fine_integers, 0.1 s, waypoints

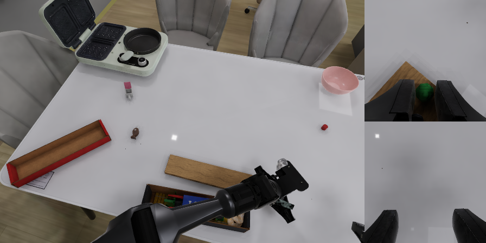R 279 -422 116, 50 0 -86, -2 -100 -1, 51. L 355 -230 32, 34 -48 -81, -82 -57 0, 16. Camera 105 -3 695, 54 12 -83, 22 -97 0
27930,-42159,11620,-30245,325,-8157,5133,35511,-23008,3205,24287,-12792,7923,1634

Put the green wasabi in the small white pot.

27865,-42111,11616,-30249,324,-8153,3940,36061,-19696,7705,24159,-12007,8849,1460
